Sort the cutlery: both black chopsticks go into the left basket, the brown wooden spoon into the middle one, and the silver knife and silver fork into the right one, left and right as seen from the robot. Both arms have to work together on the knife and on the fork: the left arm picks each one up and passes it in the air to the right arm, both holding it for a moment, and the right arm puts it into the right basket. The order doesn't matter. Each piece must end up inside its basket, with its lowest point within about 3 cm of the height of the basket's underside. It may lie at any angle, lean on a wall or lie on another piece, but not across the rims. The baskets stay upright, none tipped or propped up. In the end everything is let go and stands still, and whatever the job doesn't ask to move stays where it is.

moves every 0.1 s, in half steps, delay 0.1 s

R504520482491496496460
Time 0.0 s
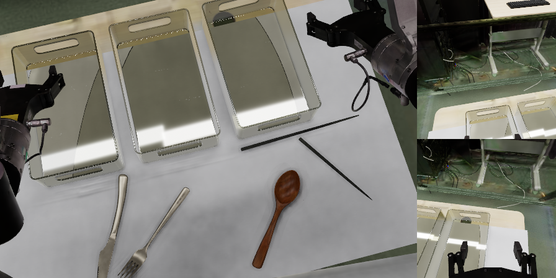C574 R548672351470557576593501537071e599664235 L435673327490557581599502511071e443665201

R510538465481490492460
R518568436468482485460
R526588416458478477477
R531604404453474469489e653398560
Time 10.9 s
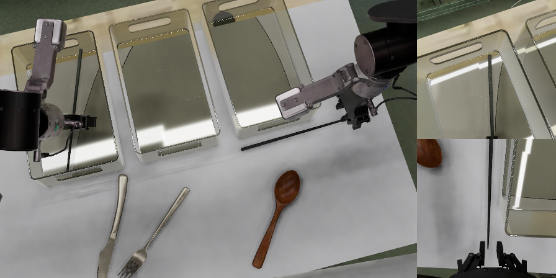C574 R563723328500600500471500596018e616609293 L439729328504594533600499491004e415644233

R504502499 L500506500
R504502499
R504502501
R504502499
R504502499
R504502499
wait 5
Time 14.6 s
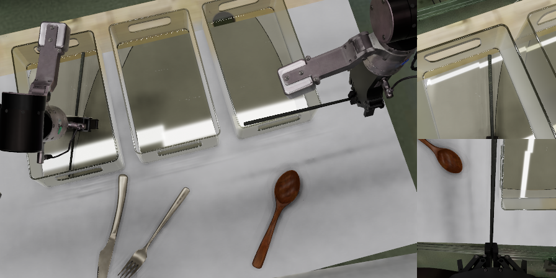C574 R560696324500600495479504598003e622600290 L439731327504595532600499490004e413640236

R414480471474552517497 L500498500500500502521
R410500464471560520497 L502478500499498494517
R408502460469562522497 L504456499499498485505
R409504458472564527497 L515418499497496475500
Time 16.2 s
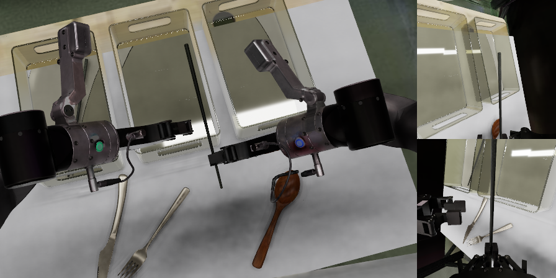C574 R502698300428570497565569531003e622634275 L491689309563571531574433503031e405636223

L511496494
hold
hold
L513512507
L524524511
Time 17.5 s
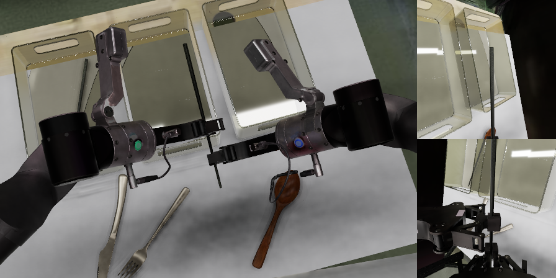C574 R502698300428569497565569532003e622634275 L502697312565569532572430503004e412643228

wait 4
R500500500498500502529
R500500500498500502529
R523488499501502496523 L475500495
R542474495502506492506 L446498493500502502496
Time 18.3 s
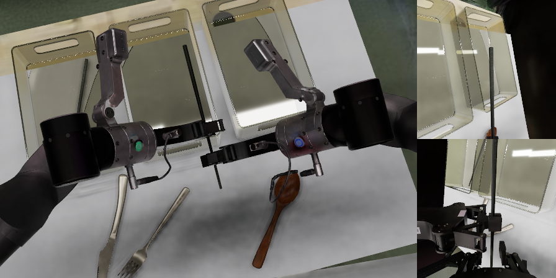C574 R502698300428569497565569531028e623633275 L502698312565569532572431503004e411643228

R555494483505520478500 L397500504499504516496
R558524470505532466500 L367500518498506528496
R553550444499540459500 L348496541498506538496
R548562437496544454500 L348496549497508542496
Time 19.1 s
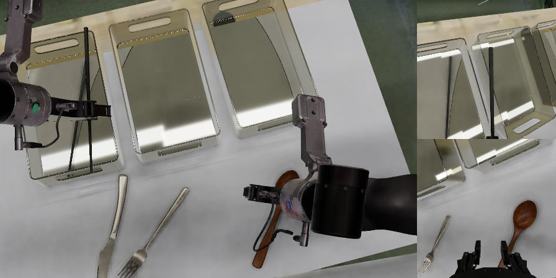C574 R524713286481596519596522484031e616641273 L451701321530593523595470496004e404630233

R532544466484532468500e416446615 L442580520497506532496e514498538
R527528498495520474500 L476602509499506524496e521506535
R513516499496512489500 L494598501498506520496
R504506501 L500584498497504516496
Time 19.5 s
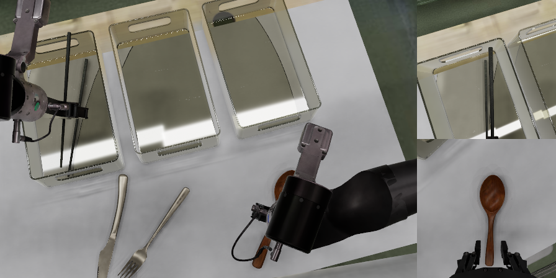C574 R529721278503599510592501461031e602637289 L439717326509597522599493492004e408631240

L504562499498502510496
Re493486513 L505548497499502506496
Re491486512 L502524498
L504508499e499492506
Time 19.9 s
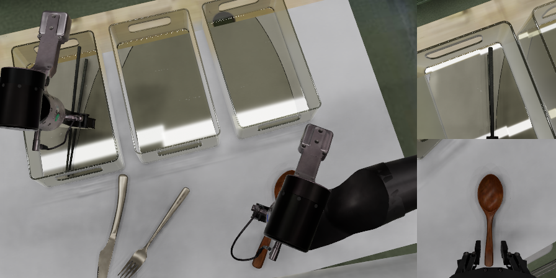C574 R530722278504600509592500460031e601635290 L438729326502598521600500490004e412635243

Le495490505
L497494503
L497494503
L500496502
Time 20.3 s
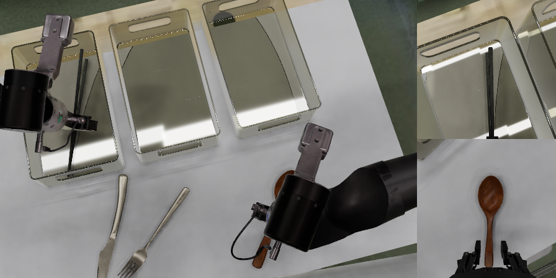C574 R530721278504599509592500460031e600635291 L439730325502598520600500490004e412634244

L502496502
L502496502
L500496502
L500496502
L499496504
L501496504
L502496502
L502498502
L502498502
R503516507 L502496502500500500521
R506534511 L502496502500500500521
R508546510 L502470502500500500517
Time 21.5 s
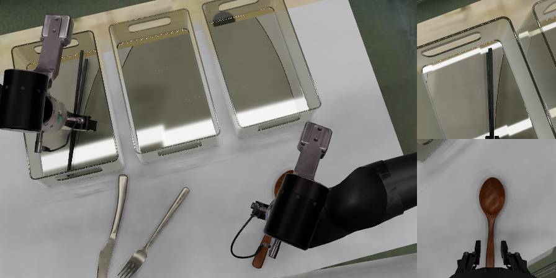C574 R530723279503599510592501460031e600635290 L439730325502598520600500490013e412634244

R509548506 L502446502498502500505
R506538501 L504406499496502499500e472458498
R505528497 L508382490494504499500e467446499
R501518496 L521398460495506503505
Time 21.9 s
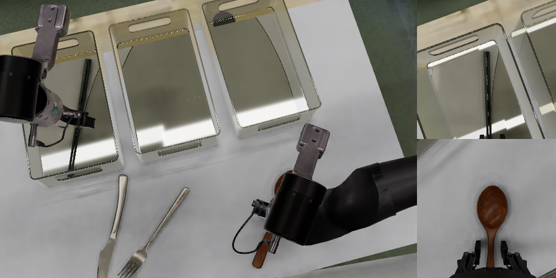C574 R531731281504599510592501460031e600638289 L440718323503599516600499490024e409630243

R501512496 L534428426493506503505
R500506498500502500468e503512488 L554466391492506500500
R500504498500502500468e504512489 L560486376494506501500
R500502498498500500480 L564508366492508500500e477480462
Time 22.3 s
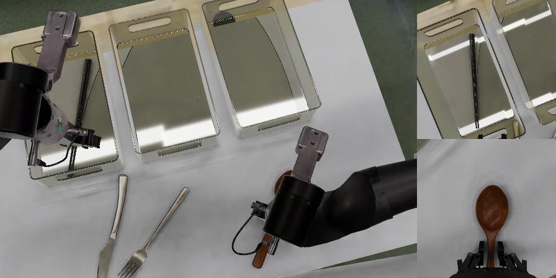C574 R531733281504599510592500460018e600639287 L448705307501599511599500488029e403623237

R502502498498500500484 L561516370490508500500e484486472
R502482500506496501484 L543544403489506502500
R502462500511492504484 L533574431487506501500
R486428515512482509490 L521578461488504499500
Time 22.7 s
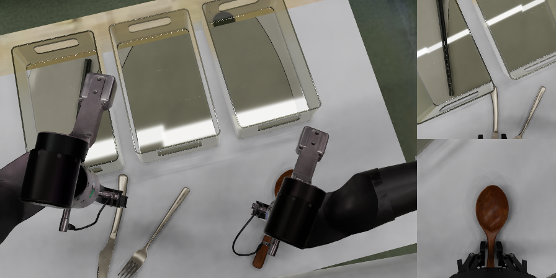C574 R530731281503599512592502461016e601638288 L458712285500600505599500483029e401623232

R472408535514472513490 L510568484492504500500
R452410559509466514490 L500536498
R444426570502464511490 L503512495
R451446565500472508490
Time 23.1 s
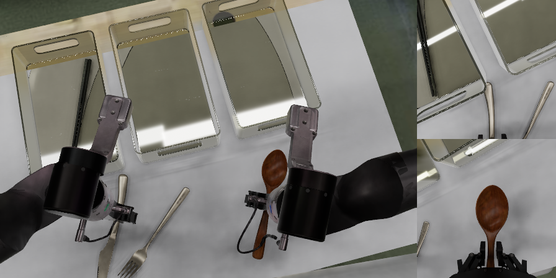C574 R524716287492598516598511482016e604631292 L459723282500600500598500481029e403628234

R464462554501482504490
R482482527500492502490 Le498490508
R491490512 Le498490508
hold
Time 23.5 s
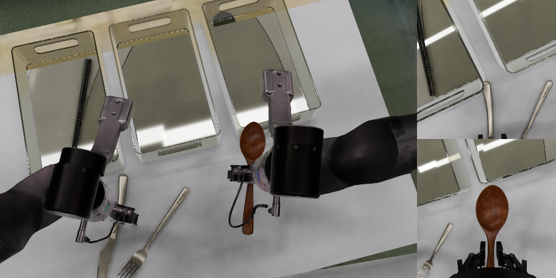C574 R518710295488598515599514493016e603626295 L460723281500600500598500481029e403627234

hold
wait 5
L503516505
L504534511500502500500
L504546509
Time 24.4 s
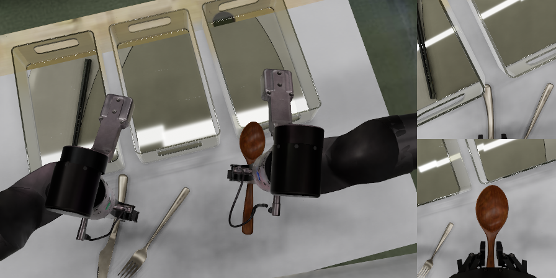C574 R518710295487598515599514493016e603626295 L460724283500600501598500481029e404628236

L503550505498504500500
L502540500
L499528496
L499518496
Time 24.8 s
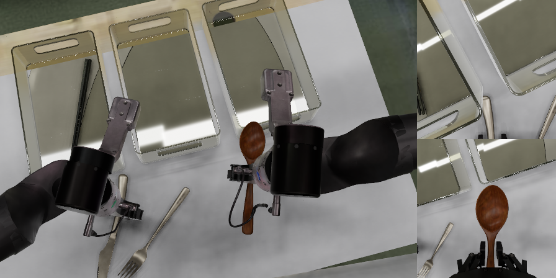C574 R518710295487598515599514493016e603626295 L461732285501600501598499479029e407631238

L499512496
L498510498500500502488
L498510498500500502488
L498508498500500500491
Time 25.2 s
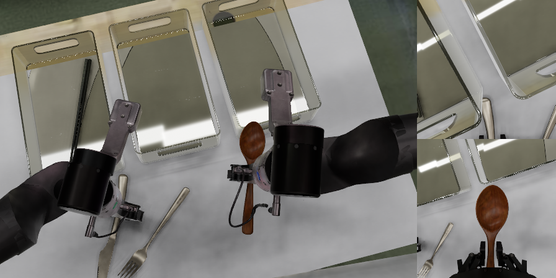C574 R518710295487598515599514493016e603626295 L460734284500600500598500479022e407632238

L500506498
L499504496
L498504498
L498502498
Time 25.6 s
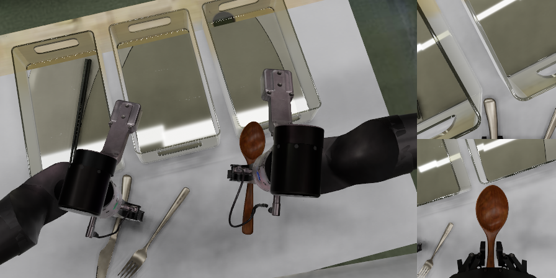C574 R518710295487598515599514493016e602626295 L461735284501600501598500479017e408632238

L498502498
L498502498
L498502498
L498502498
L498502498
L498502498
L498502498
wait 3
R484496519502494498490 L498502498500500502483
R467492538502490498490 L498502498500500502483
R438482570504482499490 L498500498498500500484
R419476593504474499490 L498500498498500500484
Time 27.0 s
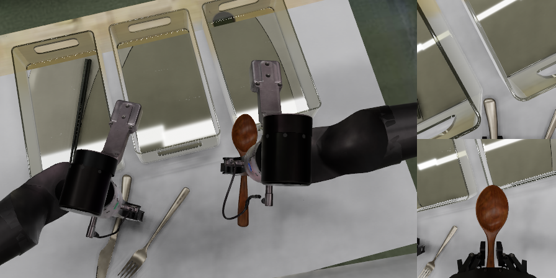C574 R514709300488598514599512499016e598625297 L461735284500600501598500479016e407632238

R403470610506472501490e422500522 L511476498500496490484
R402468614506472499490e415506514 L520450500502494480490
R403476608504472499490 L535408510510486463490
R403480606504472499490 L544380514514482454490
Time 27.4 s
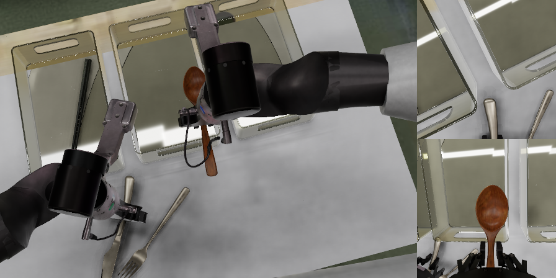C574 R496704320486598514597511521016e583624301 L464728283512599501598489483016e404629234

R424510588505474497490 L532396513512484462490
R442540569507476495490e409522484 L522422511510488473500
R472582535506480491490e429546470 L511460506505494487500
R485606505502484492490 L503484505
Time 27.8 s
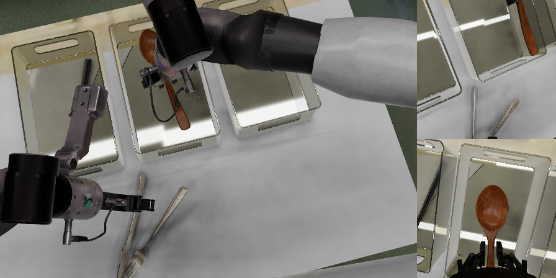C574 R482707337485598517591507540016e565624301 L471711285534593509594466491000e398621225

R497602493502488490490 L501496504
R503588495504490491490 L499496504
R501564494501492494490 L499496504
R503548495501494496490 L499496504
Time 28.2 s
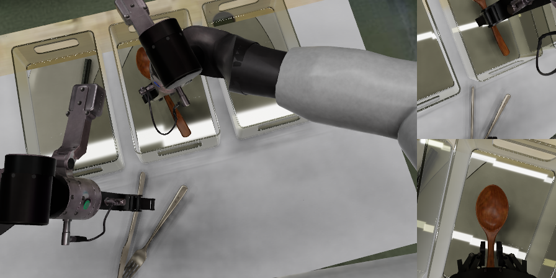C574 R481725338488598518588502548016e556630296 L471710285535593510593466491000e397621224

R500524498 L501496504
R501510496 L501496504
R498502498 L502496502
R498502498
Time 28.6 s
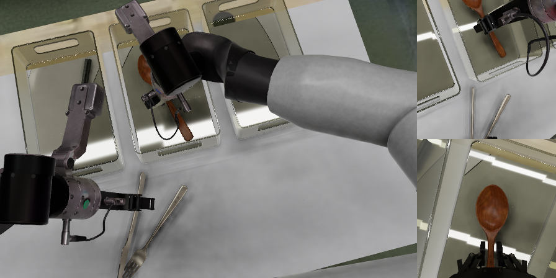C574 R481729338489598518587500550016e553631295 L471710285535593510593466491000e397621224

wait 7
R502500500500500498514
R500500500500500500509
R500474498499500504507
R500448500499502506500
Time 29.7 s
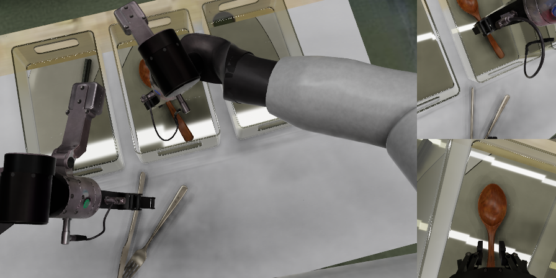C574 R481729337489598518587500550025e554631295 L471710285535593510593466491000e398621224

R509406504499504512500 L497514497498502510530
R516378501499506516500 L493526494496506520530
R558390498498506518505e629492518 L494544489490512535524
R590414491500506518505e652502498 L492558488488514546506
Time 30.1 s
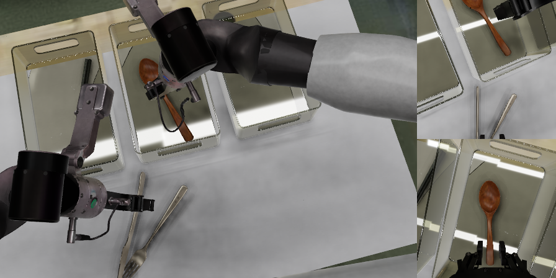C574 R484711336483597517588508547025e569627299 L469713284525597507597476489026e399623228

R629452481499508516500 L500548490490512537500
R640470475499506516500 L502536492492508527500
R649478473499506516500 L498520498497502514500
R649478475499506516500 L504508499
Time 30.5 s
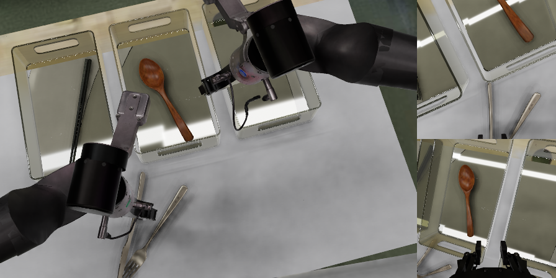C574 R509701332472594517588518544029e601626295 L468722283501600500599499483029e406629239

R651478475499508514500e645466408
R651478475499508512500e631454395 L498504498e498488510
R645480472497508512500 L498504498e499486512
R642480476497508512500 L496500501
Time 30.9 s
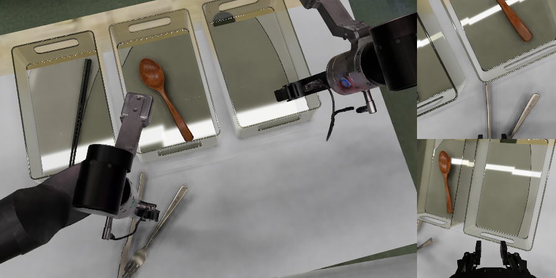C574 R537697327462591518587529540029e628618278 L468722282501600500599499483029e407629240

R612484483500506508500
R585490488501504504500
R539494492
R517498498 Le500492508
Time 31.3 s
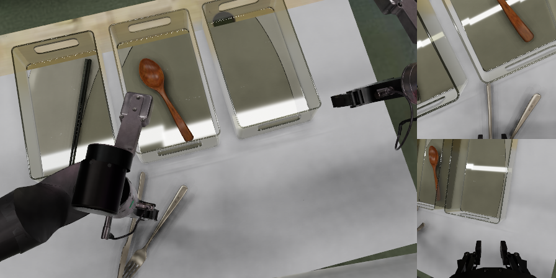C574 R556694324457588519586534537029e640607264 L468722283500600500599500483029e407628241

Le500492508
hold
hold
hold
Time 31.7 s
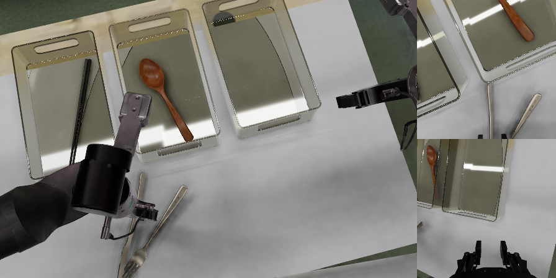C574 R557694323457588519587534537029e641606263 L468722283500600500599500483029e407627242

L504516509
L505534515
L504546511
L502552502
L501542496498500502493
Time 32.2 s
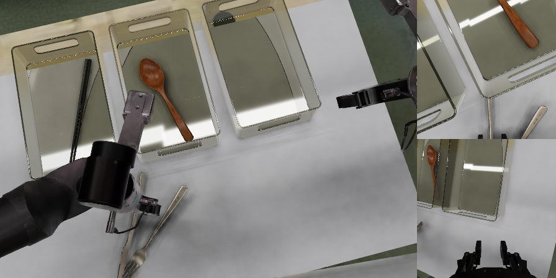C574 R557694323457588519587534537029e641605262 L469729286501600501599500484029e409630244

L499530494498500502493
L501518496500500500495
L500514498
L501510496
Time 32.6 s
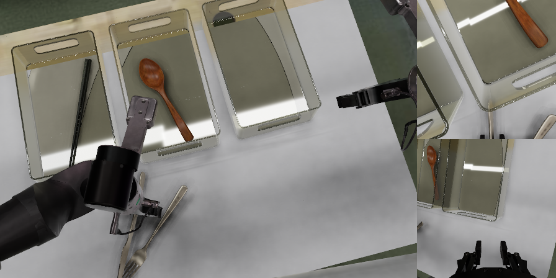C574 R557694323457588519587534537029e641605262 L469734285500600501599500484023e411632244

L501508496
L501506496
L500504498
L500504498
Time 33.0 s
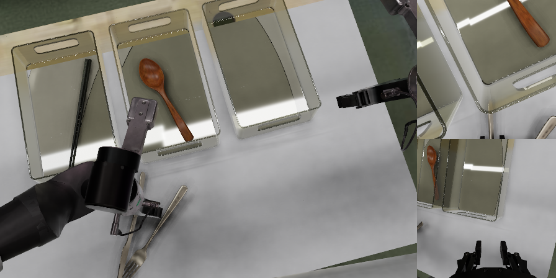C574 R557694323457588519587534537029e641605262 L469735285500600501599500484022e411632244

L500504498
L500504498
L500504498
L500504498
L500504498
L500504498
L500504498
L500504498
L500504498
L500504498
L500504498
L500504498
R482498490499500504500 L500502498498500500477
R464498478498500508500 L500500498498500500477
R432500455497500516500 L501500496500502500487
R409502437495500522500 L500500498500502500494
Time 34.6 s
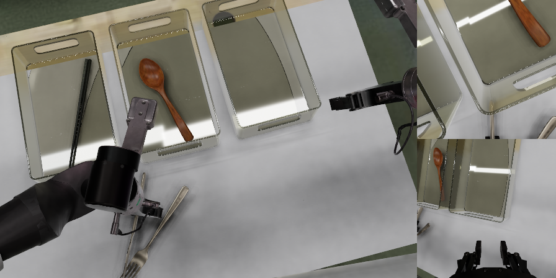C574 R552693321453586520585538536029e641606263 L469735285500600500599500484007e411632244

R392504421493498525500 L500500498500500500494
R389504419493498525500 L498500498500500500494
R385504418493498525500 L498474500
R385504418493498525500 L498448500
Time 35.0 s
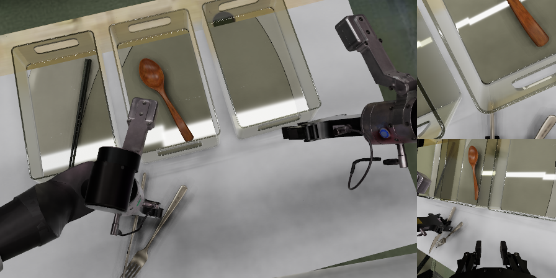C574 R531692308439577518577553535029e638612265 L469734285500600500599500483007e411632244

R392502421491498525500 L501402506
R400502423491498523500e468572505 L501370506
R424504443495498515500e474562498 L501362513516502493494
R444502455493500513500 L499370514527500487494
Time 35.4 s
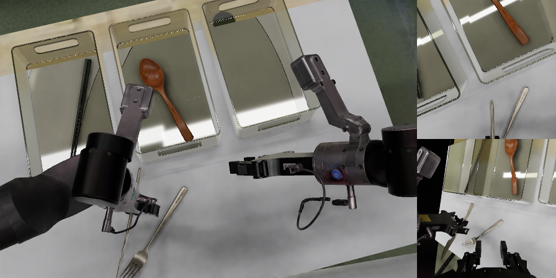C574 R511692295427567515568566533029e633623268 L469715284501600500599499484007e406625242

R474500480497500505500 L518412520531492472494
R491502492 L544448532530488457494
R498504498 L567480541520480445494
R498502498 L583496553514474435494
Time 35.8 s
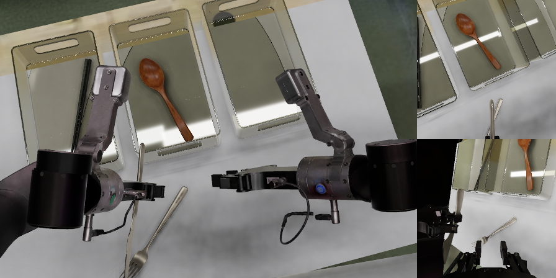C574 R506692291425565513565569531029e631628268 L476698290525594521597477488007e398618231

R500504498 L583504559512472437494
L580508554511472441494
L565508541508478455494
L545510526505484468494
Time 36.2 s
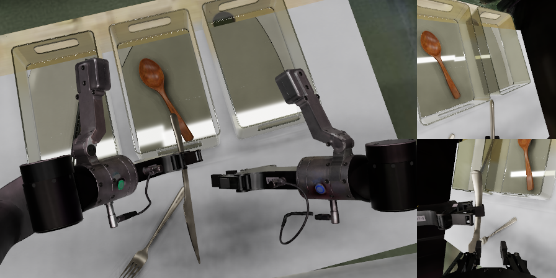C574 R506692291425565513565569531029e631628268 L494697302557573538579439500007e399623227

L522506513503492484494
L506504501
hold
hold
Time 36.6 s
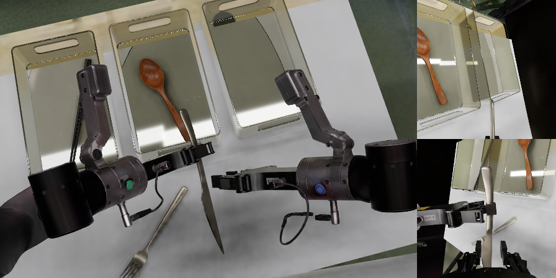C574 R506693291425565513565569532029e630628268 L498698304562566542572431503007e401627227

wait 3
R485510501
R472520504
R460530506
R458534507
R464528505
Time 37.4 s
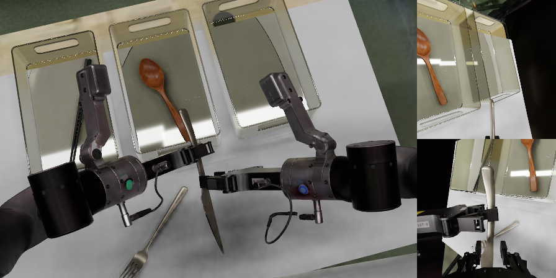C574 R500697292425565513565569532029e626633270 L498698304562566542572431503007e401627227

R472520504
R487510503500502500470
R496502501500502500470
R500500500500500500481
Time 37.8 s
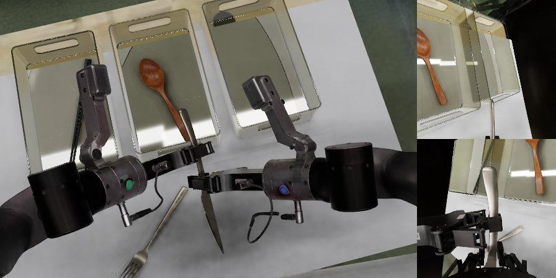C574 R496701292425565513565569532016e621638272 L498698305562566542572431503007e401627227

R498500500500500502487
R498500500500500502487
R500498498500500500487
R500498498
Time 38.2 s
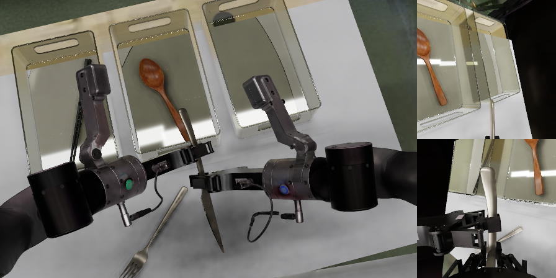C574 R496701293425565513565569531014e621638272 L498698305562566542572431503007e401627227

hold
hold
hold
L500500500500500500526
L500500500500500500526
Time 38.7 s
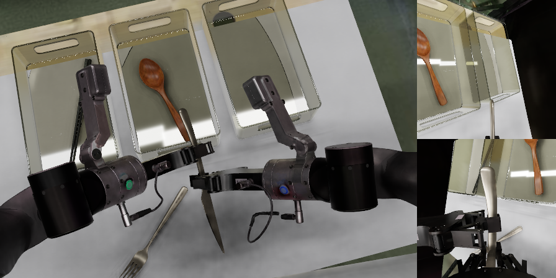C574 R496701292425565513565569532014e622637271 L498698305562566542572431503008e401627227

R521500509 L485488486497504503521
R543502519 L469476475497508505505
R565502561505498487490 L462494467494522519500
R569498597509494477490 L464520459489538532500
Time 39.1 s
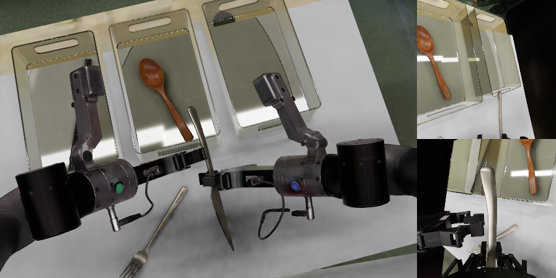C574 R501701294426566512566568532014e624634271 L494697300561570537575434501031e399624226

R556488637516494473490 L470546459488548545494
R542488648519492469490 L474560462489552551494
R531484652519492467490 L482564459489552553495
R529484651517492467490e448502552 L482564461493552554500
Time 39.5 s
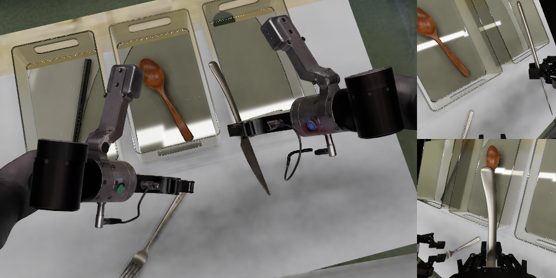C574 R513702317441579514576550542014e622629278 L487707291543590511589460478026e402624235

R529488650519492469490e442504551 L484564462497548553500e549530568
R526494645519492469490 L484562462497544551500e554530563
R522526615517492471490 L493548466498532536500
R514552587516494473490 L495534474500522527500
